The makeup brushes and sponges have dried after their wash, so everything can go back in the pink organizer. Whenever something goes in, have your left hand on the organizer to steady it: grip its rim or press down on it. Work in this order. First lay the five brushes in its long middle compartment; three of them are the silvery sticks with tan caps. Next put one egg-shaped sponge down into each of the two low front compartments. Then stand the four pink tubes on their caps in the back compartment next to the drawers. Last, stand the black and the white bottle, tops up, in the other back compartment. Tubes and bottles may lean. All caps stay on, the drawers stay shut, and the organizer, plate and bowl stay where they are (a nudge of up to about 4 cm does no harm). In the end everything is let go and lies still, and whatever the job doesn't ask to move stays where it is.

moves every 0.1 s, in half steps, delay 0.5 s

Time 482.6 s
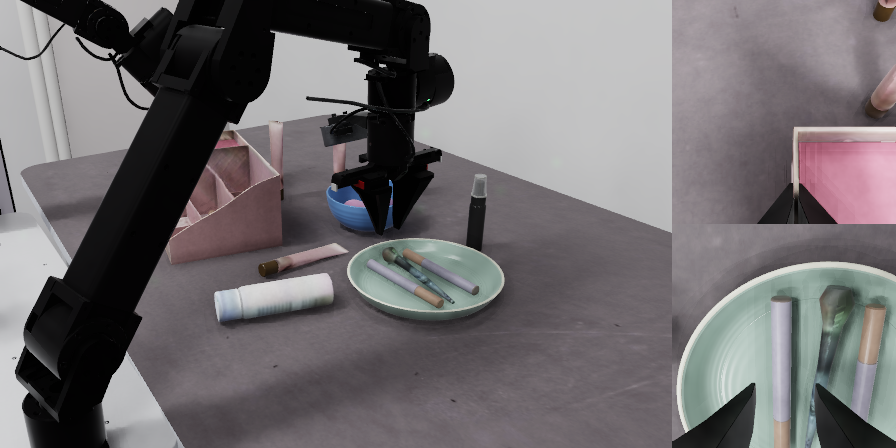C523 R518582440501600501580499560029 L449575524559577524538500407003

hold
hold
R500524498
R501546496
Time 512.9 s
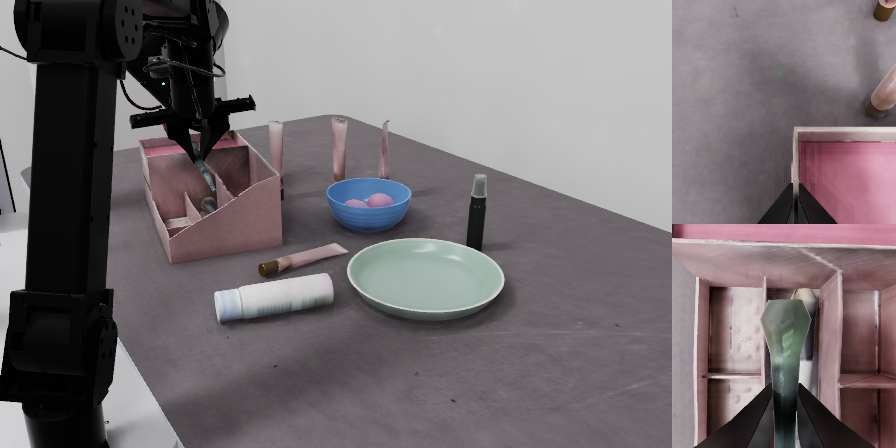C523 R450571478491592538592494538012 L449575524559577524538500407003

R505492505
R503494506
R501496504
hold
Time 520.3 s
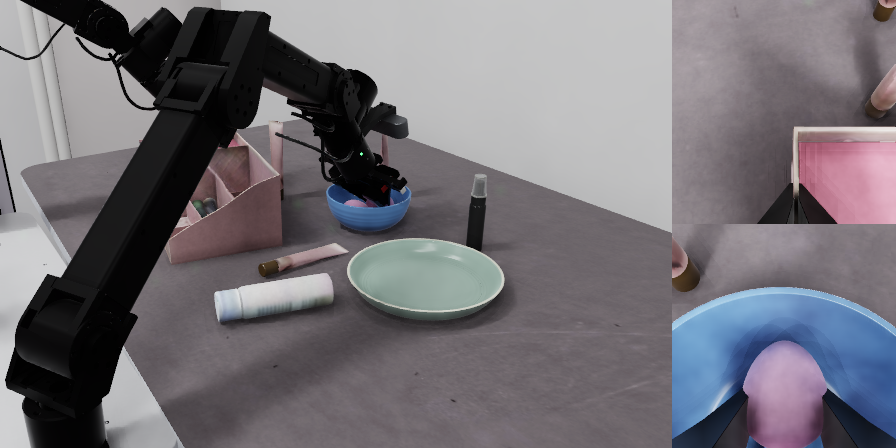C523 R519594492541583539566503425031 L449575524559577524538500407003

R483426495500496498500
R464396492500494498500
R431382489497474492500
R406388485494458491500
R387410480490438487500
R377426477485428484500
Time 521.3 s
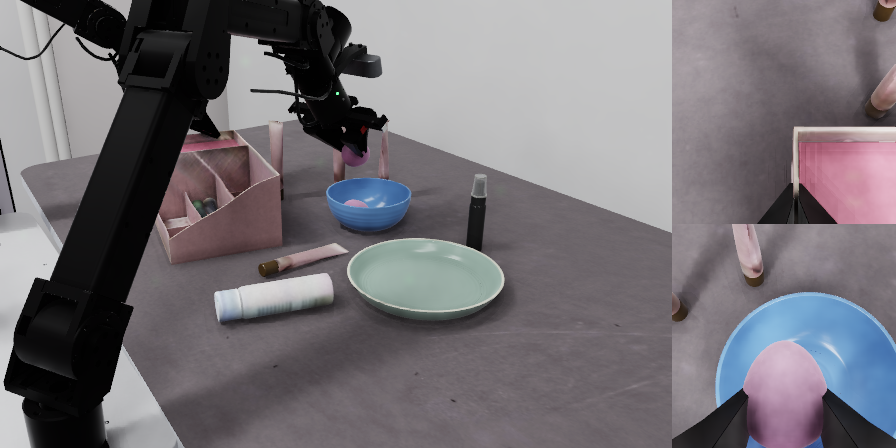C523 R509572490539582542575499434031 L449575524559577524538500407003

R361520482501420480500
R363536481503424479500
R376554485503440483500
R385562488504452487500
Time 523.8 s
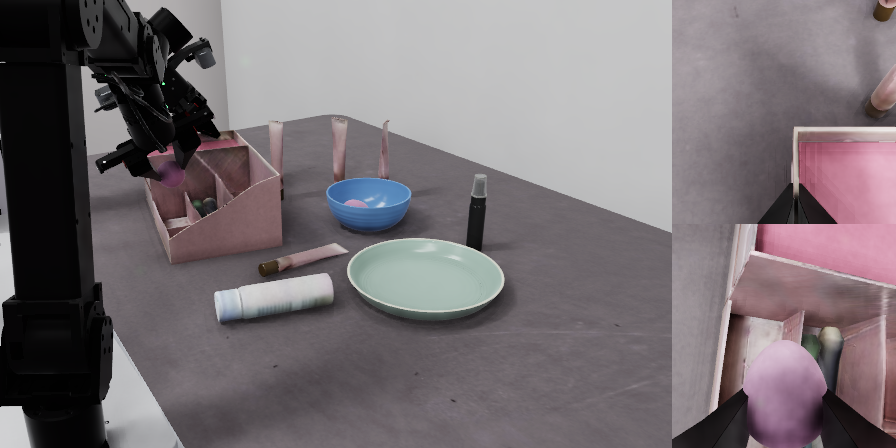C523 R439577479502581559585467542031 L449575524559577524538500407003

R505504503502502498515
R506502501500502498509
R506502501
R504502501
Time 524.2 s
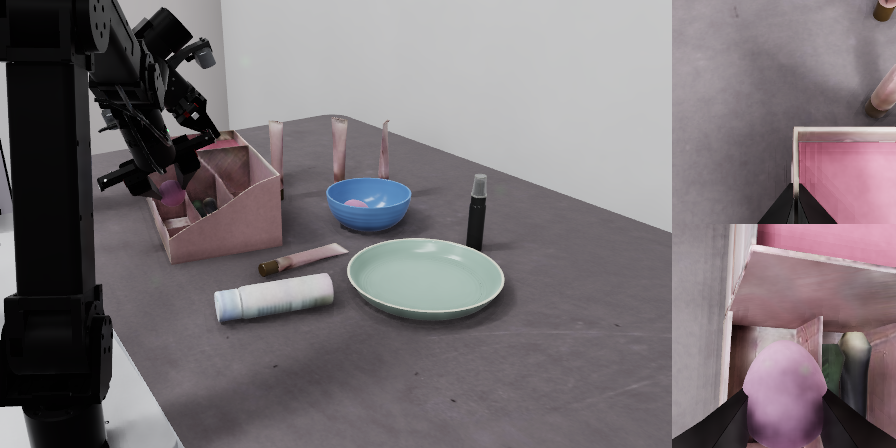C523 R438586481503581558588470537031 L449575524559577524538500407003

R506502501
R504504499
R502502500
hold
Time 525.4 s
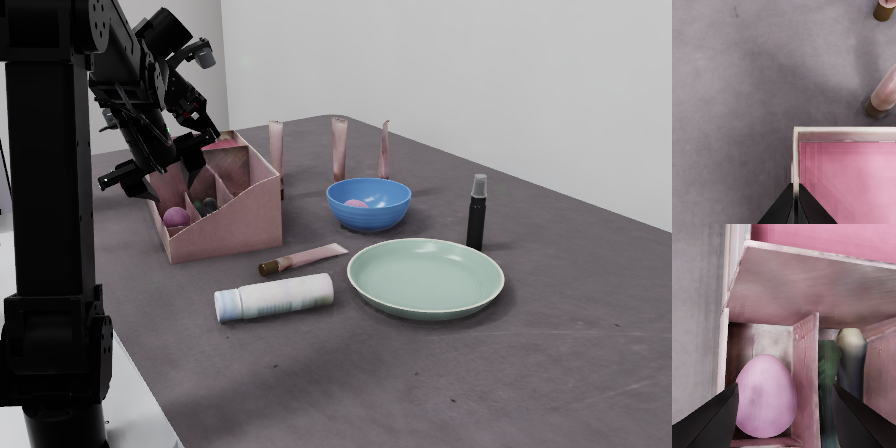C523 R439583481504581558588470536045 L449575524559577524538500407003

R628506492484580537500
R627518494488580538500
R625538494490582536500
R619550495492584536500
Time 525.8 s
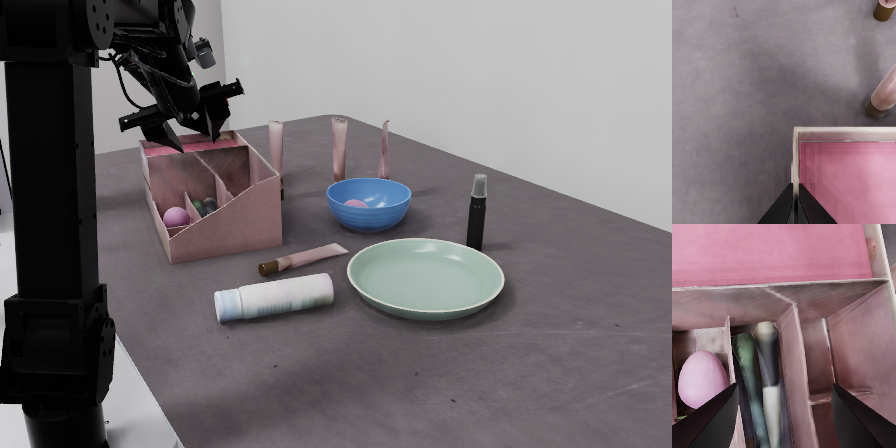C523 R450566481508581557594475523045 L449575524559577524538500407003

R607566497493570530500
R601572498494556523500
R573558499496530513500
R546540499499514506500
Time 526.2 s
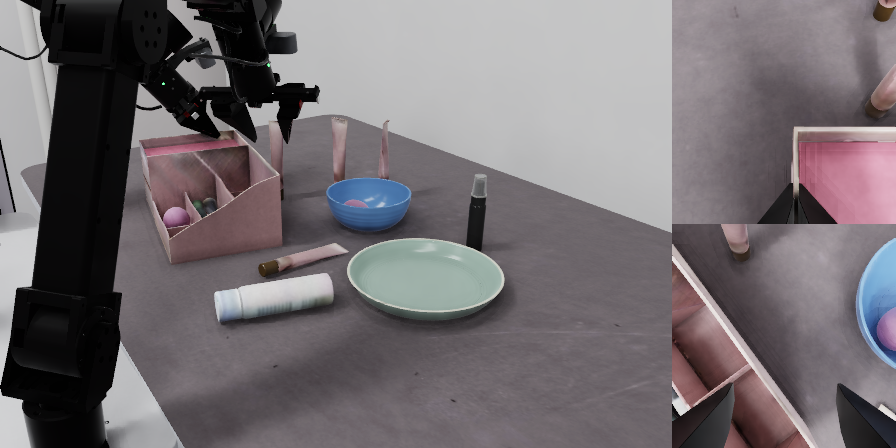C523 R480564481516589543595498468050 L449575524559577524538500407003

R517514503
R505502505
hold
hold
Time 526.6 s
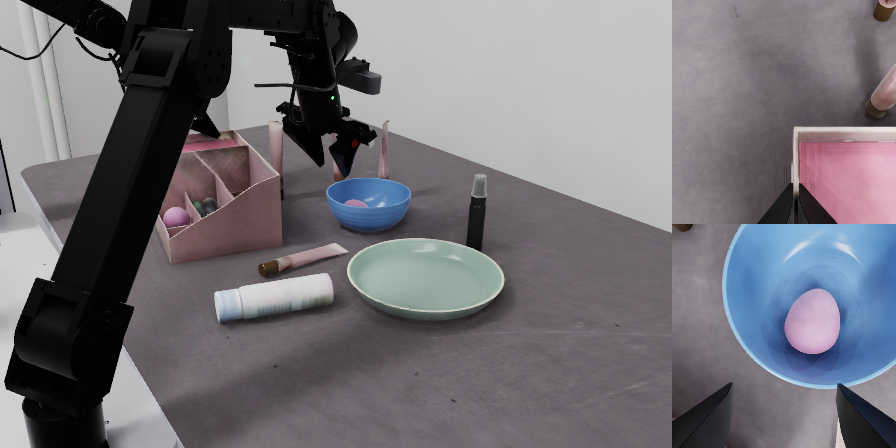C523 R502577480517593532572510431050 L449575524559577524538500407003

hold
R507520507502484502500
R518540509505470505500
R515560518507454507500
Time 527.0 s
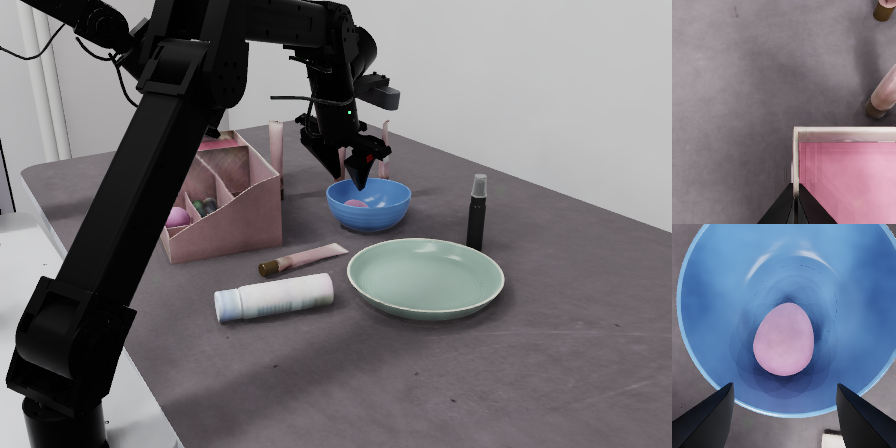C523 R506580480517594531569511428050 L449575524559577524538500407003

R509570521508448509500
R501558522507462505500
R493540521504480501500
R494516513502492500481
R495506505500496500481
R496502501500498500489
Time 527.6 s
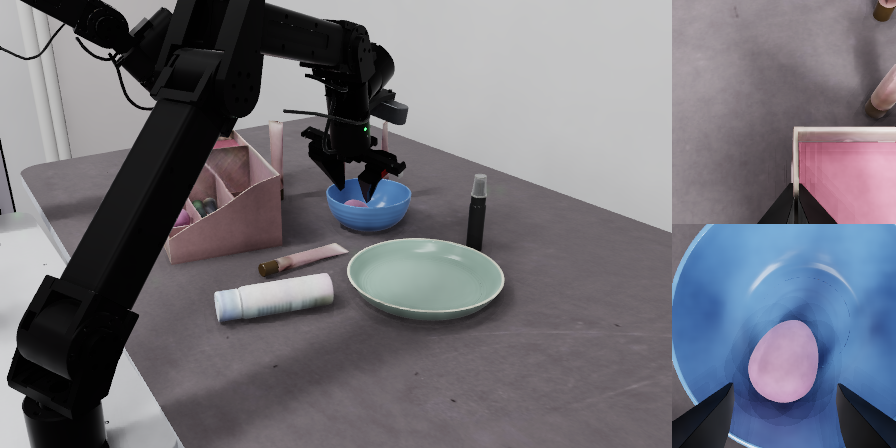C523 R509587483507593537580517442050 L449575524559577524538500407003

R496502499
R496502499
R496502499
hold
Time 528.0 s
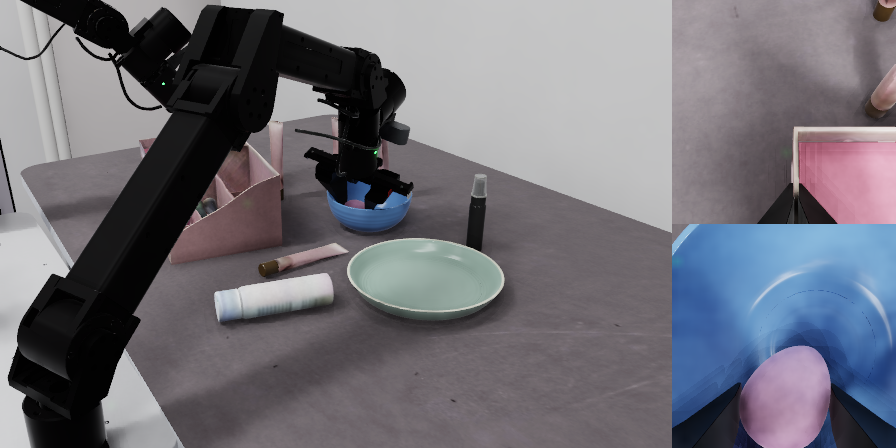C523 R509594485501592539586519452038 L449575524559577524538500407003

hold
hold
hold
hold
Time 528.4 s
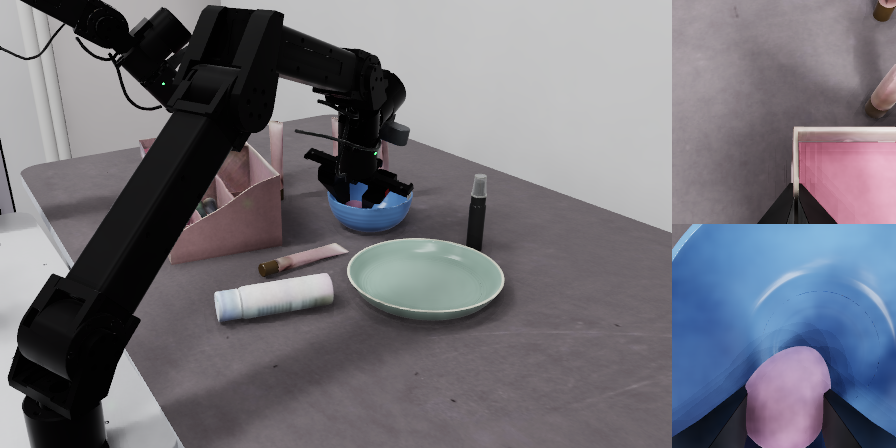C523 R509594485501592539586519452033 L449575524559577524538500407003

R499482496
R499464494
R497424484500498500500
R497390480
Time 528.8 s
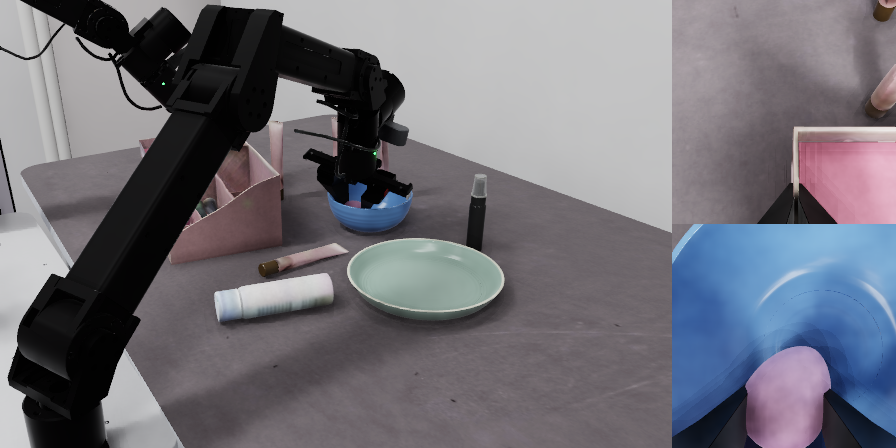C523 R509595485501592539586519453033 L449575524559577524538500407003

R469380469496472490500
R441388459491448483500
R412422457488418476500
R400446459487400472500
R398470458487390470500
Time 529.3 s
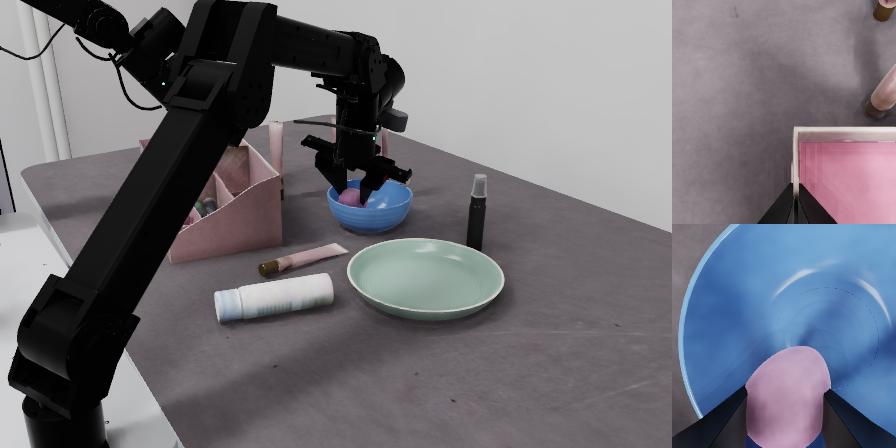C523 R508586484501592539587519454033 L449575524559577524538500407003

R396484458487388470500
R396498458491388471500
R396506460494388473500
R401520463496388472500
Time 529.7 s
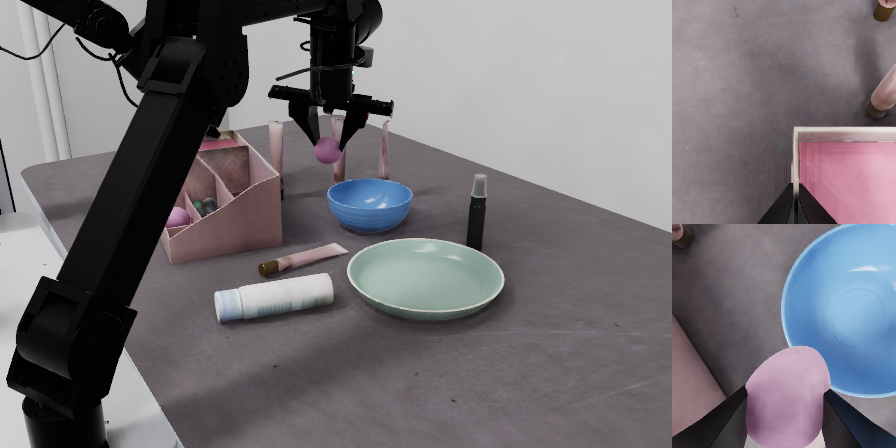C523 R496565478497593536599508488033 L449575524559577524538500407003

R402530467498386474500
R402548469499402480500
R402560469499416484500
R428550479500450490500
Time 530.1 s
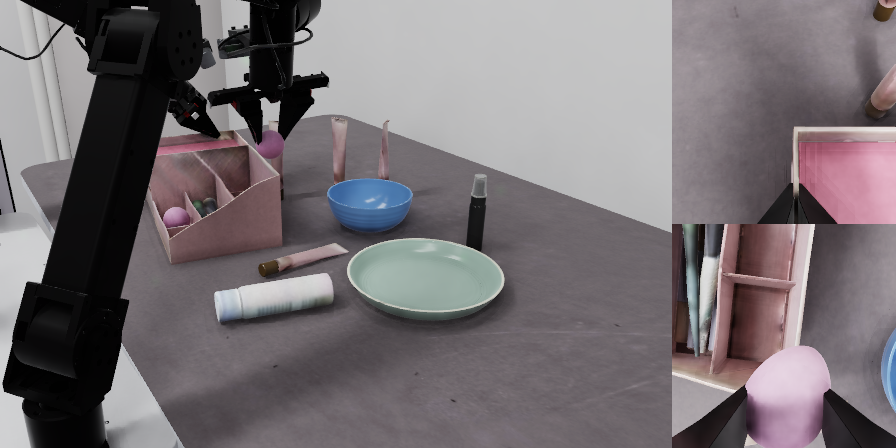C523 R474563470491596525582493556033 L449575524559577524538500407003

R454534489501476496500
R481512497502494500500
hold
hold
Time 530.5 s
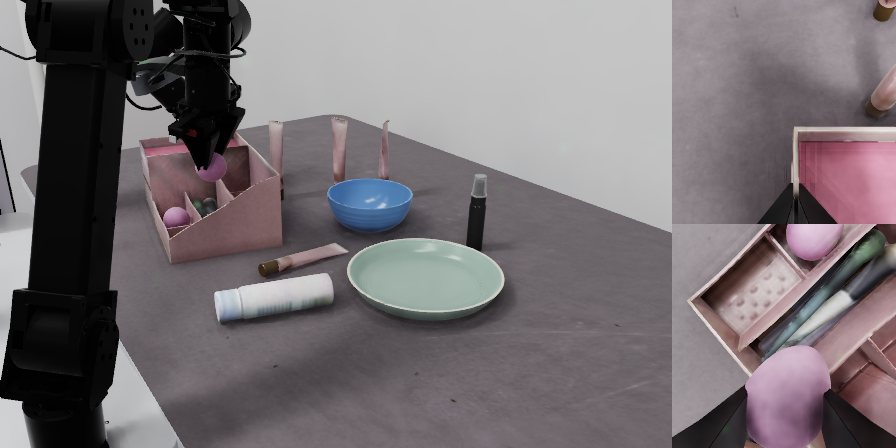C523 R454570462490598516528487595033 L449575524559577524538500407003

hold
hold
R498512511
R497524521500498502500
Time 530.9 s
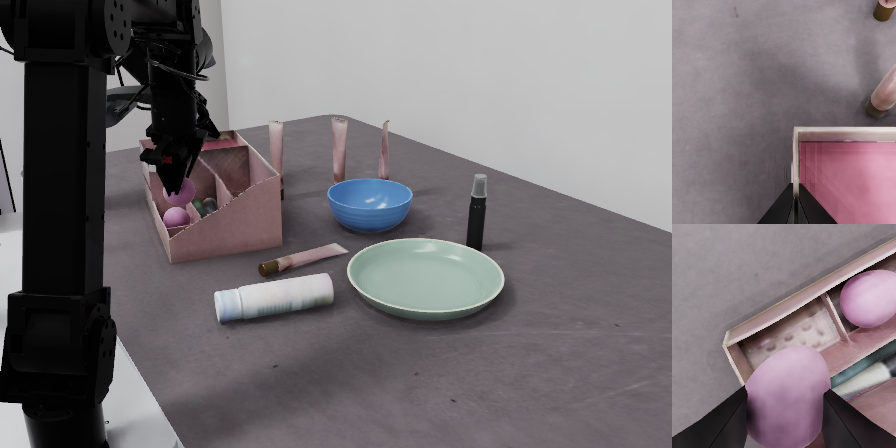C523 R446576460490598515511487599033 L449575524559577524538500407003

R496548527501496504500
R494562525503494506500
R494562515503494504500
R497552509
R497536507
R497530505
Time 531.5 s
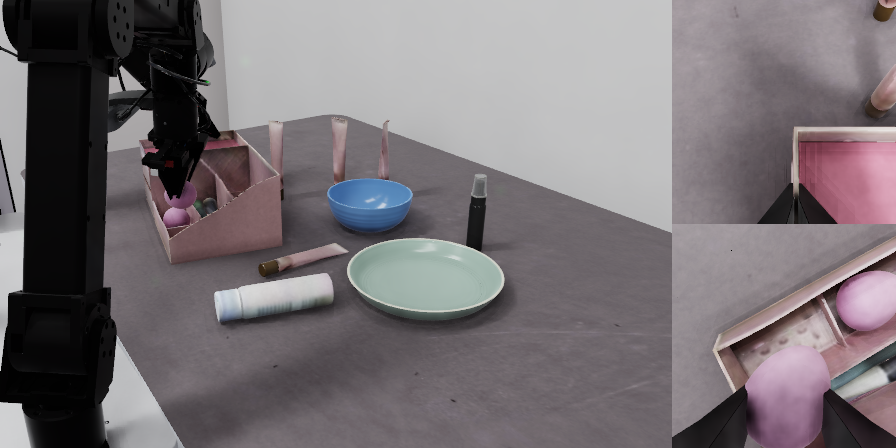C523 R446579462490598515510486599033 L449575524559577524538500407003

R498516502500500502516
R498506502498500502516
R498502500498500502510
R498502500
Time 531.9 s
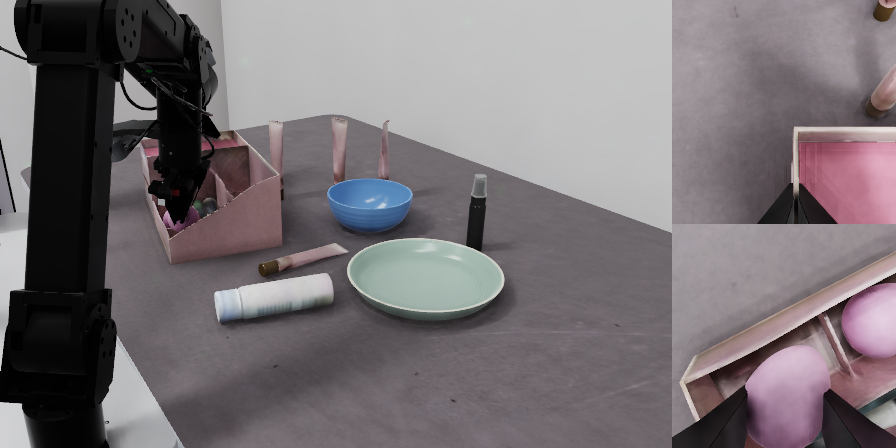C523 R445589464489598515508486599033 L449575524559577524538500407003

hold
hold
hold
R498480500
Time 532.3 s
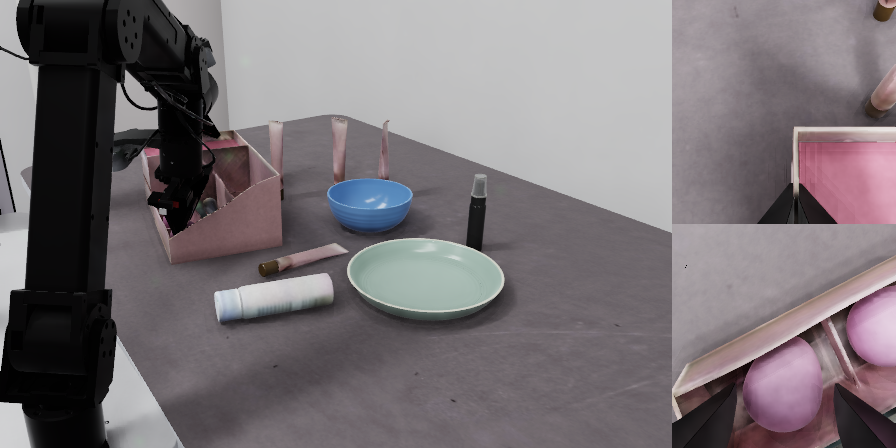C523 R445592464489598516508485599047 L449575524559577524538500407003

R498460500
R507426507503504504500
R516402514503506508500
R543410542513528528487
R565436563520548547487
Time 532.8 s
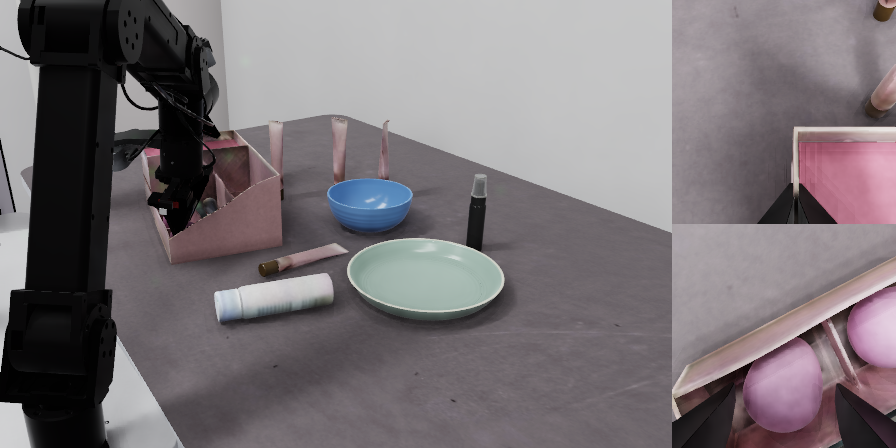C523 R445592464488598515508486599049 L449575524559577524538500407003

R577464577522560563486
R570472584527562569492
R565468593532556574500
R570464598535552578500
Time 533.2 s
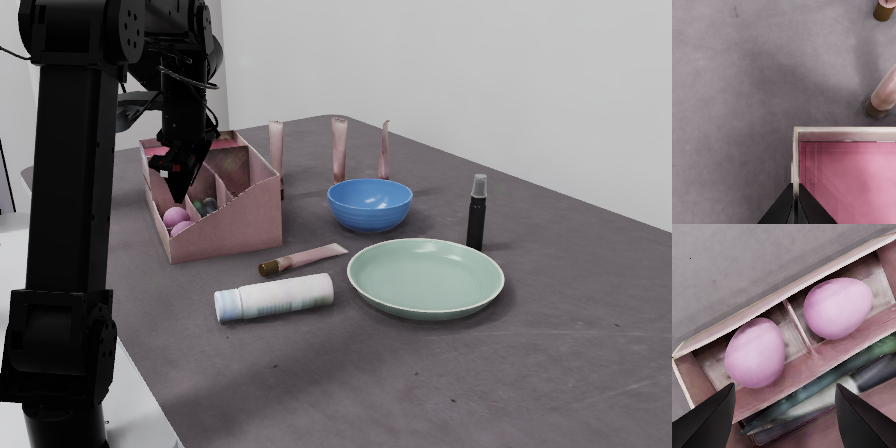C523 R447577468484597519512482598046 L449575524559577524538500407003

R581462600532540572500
R583460602529532564500
R561468577519518542500
R541476554509508521500
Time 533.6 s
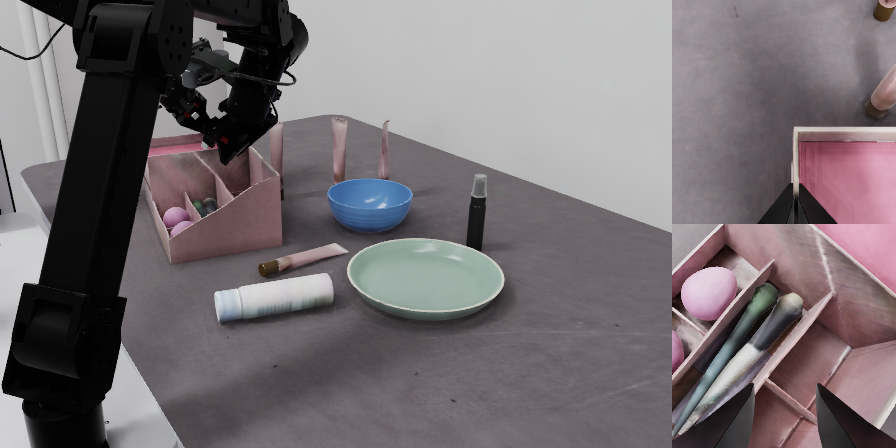C523 R461570480465585540549481585030 L449575524559577524538500407003

R516486526503500508500
R501498508
R498504500
R500504502
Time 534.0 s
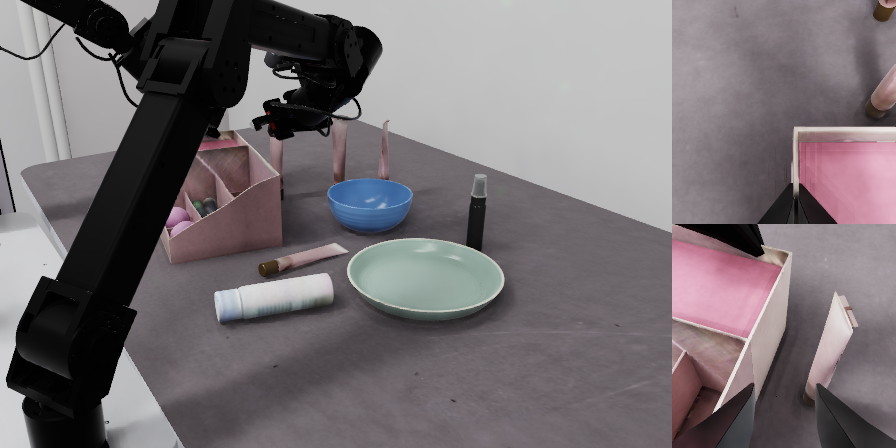C523 R479564500448551568578496562029 L449575524559577524538500407003

R500502502
hold
hold
hold
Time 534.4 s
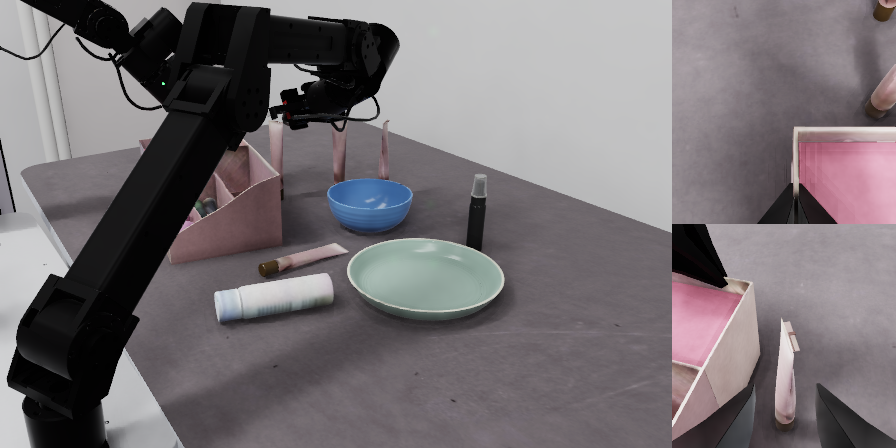C523 R483562505446546570579499561029 L449575524559577524538500407003

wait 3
R488512516
R477524532498498500500
R463532546498496500500
R457536549
R470528539
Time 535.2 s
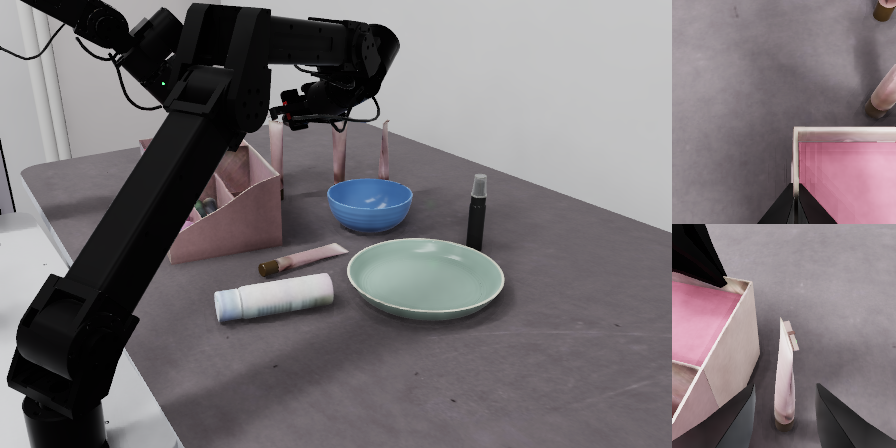C523 R483562505446546570579499561029 L449575524559577524538500407003

R481518531
R499506516500502498471
R505500505500502498471
R506502497500502498485
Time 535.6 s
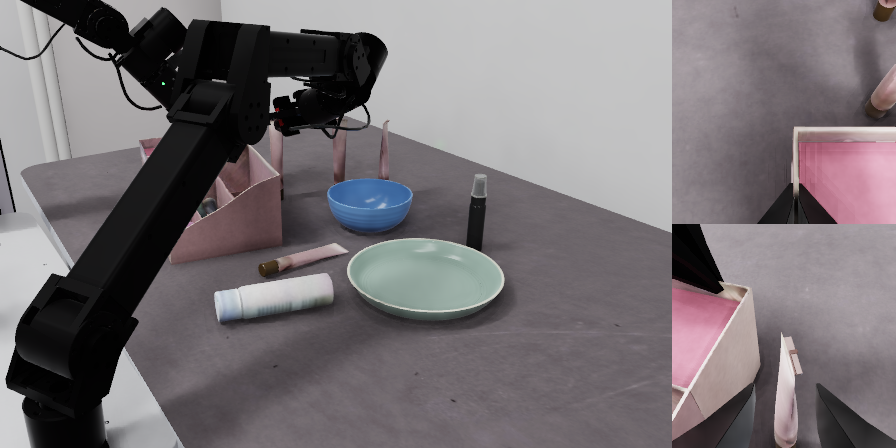C523 R477567511444546569578500563029 L449575524559577524538500407003

R506502497
R504502499
R504502499
R504502499
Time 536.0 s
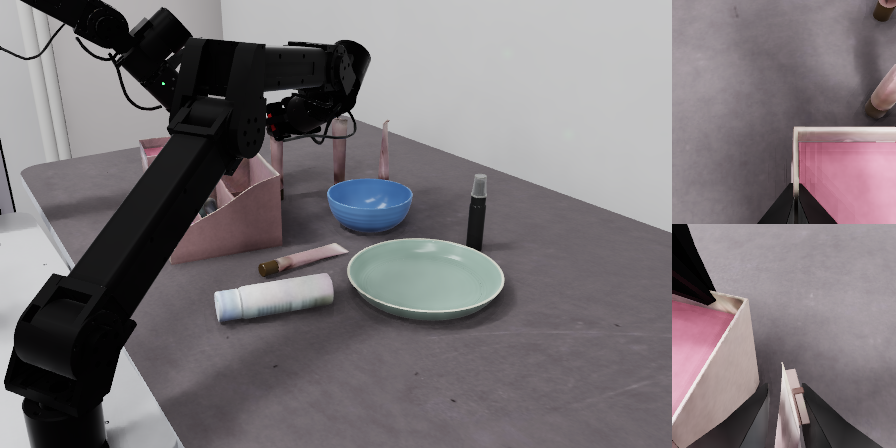C523 R474570516443546569577500564009 L449575524559577524538500407003

R504502499
R504502499
R504502499
hold
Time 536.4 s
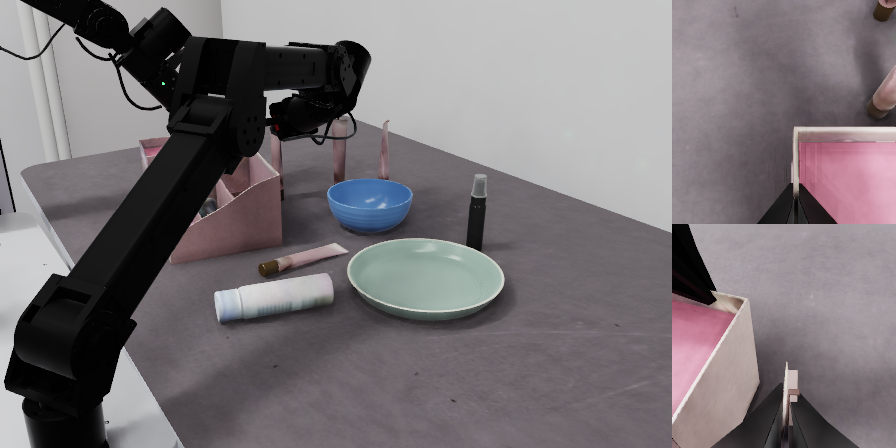C523 R474570516443545569577500564002 L449575524559577524538500407003

hold
hold
R509486491
R515468481
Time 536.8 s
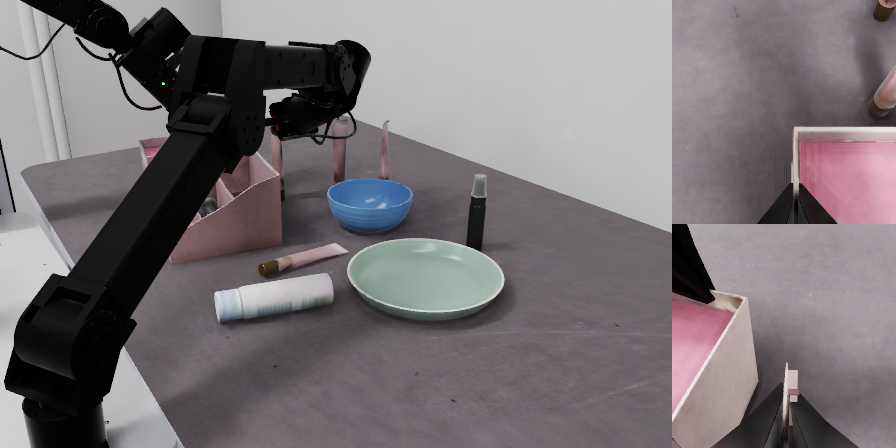C523 R474570516444546569577500563002 L449575524559577524538500407003

R517428457496504499499
R517388441497508496499
R497364428494532491499
R478368425490554487499
R455374436498570490499
R446378444508578497499
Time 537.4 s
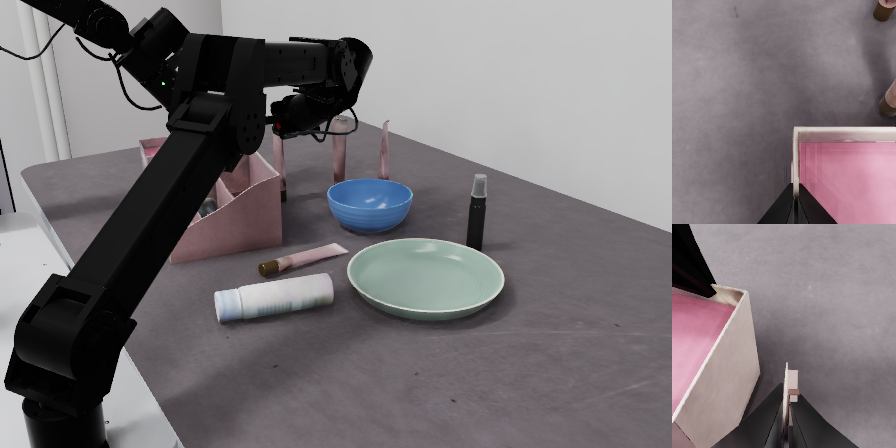C523 R475568514446549568579501562002 L449575524559577524538500407003

R453426471513568504499
R457468495517556507499
R471536533520552509499
R477572558526554512499
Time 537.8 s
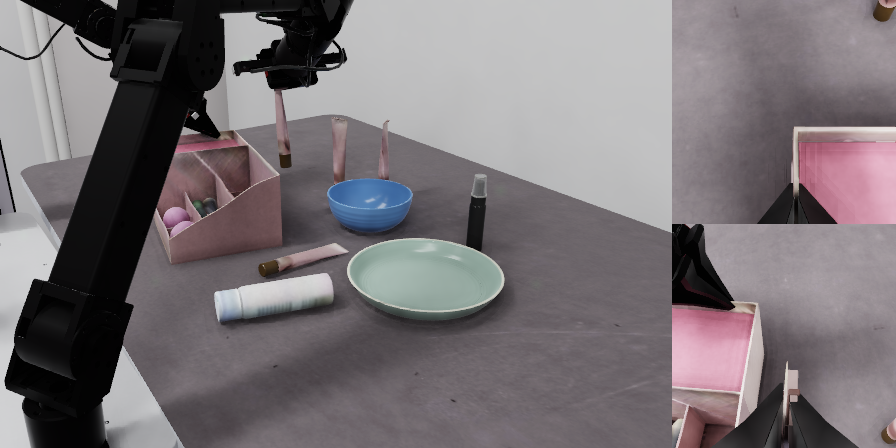C523 R476545499469558575592497540002 L449575524559577524538500407003

R488560553526536508499
R495538535519518505499
R499500520515506504499
R502486512512502502499
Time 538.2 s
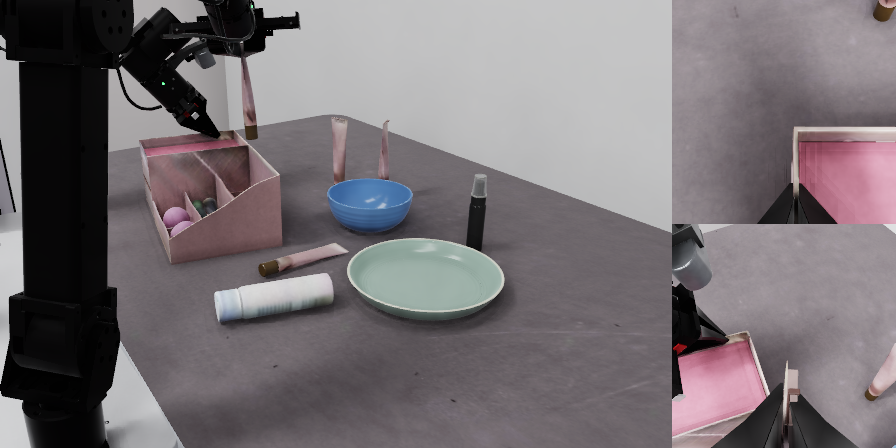C523 R467534492500555583600494504002 L449575524559577524538500407003

R497484509509498503499
R495484507506498501499
R495484507506498501499
R495484507506498501499
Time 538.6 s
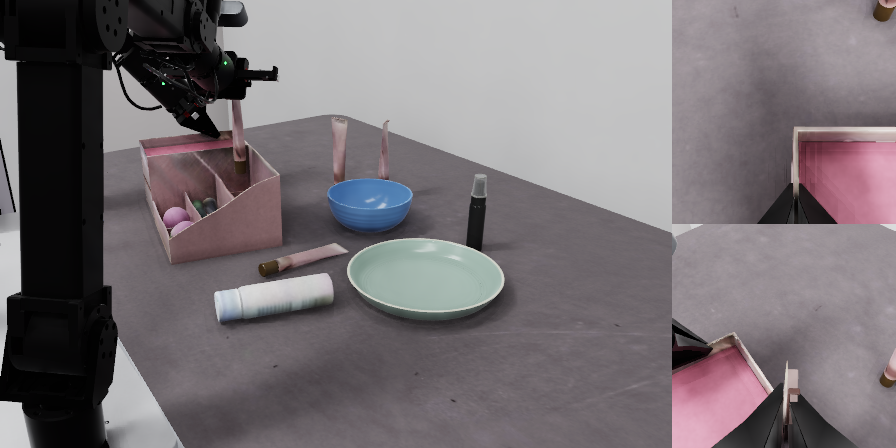C523 R463551499518549585598498480002 L449575524559577524538500407003

R495484507506498501499
R495488505
R496492503
R496496501
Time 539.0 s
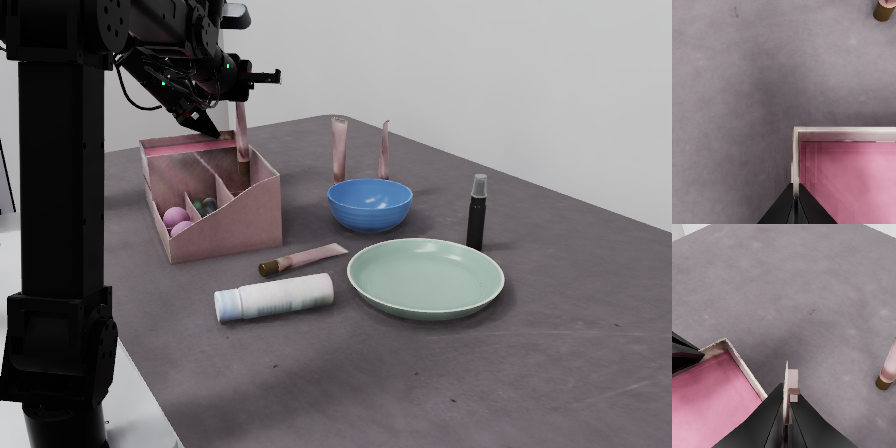C523 R464551500520548585598499478002 L449575524559577524538500407003

hold
hold
hold
hold
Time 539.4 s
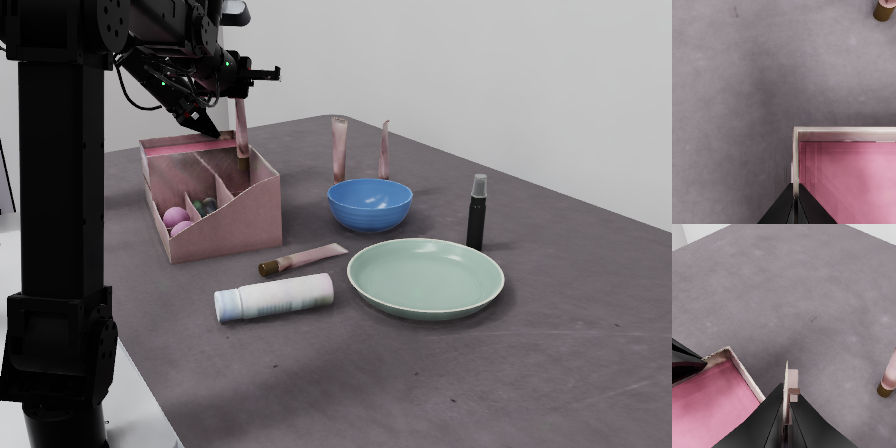C523 R464549500519546587598499479002 L449575524559577524538500407003

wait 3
R502520502
R503538504
R503568504
R503590504
R503584504
R505566503
R505546503
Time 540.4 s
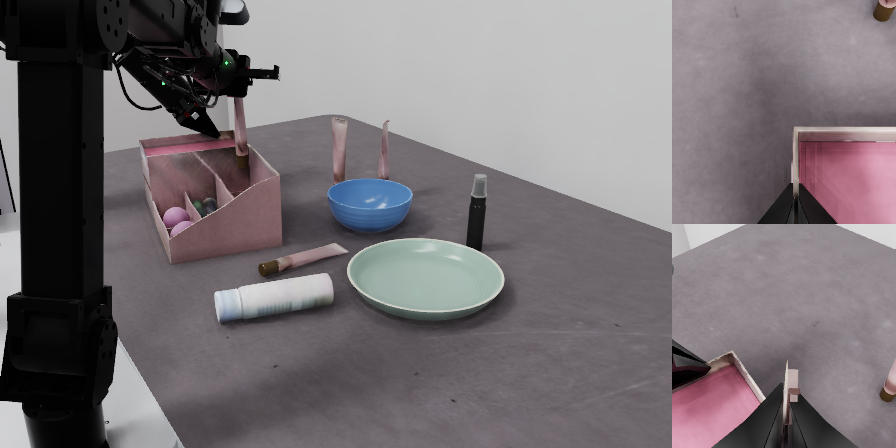C523 R463549501519545587598500479002 L449575524559577524538500407003

R504538499
R502526498498500500514
R502514498498500500511
R502510498498500500507
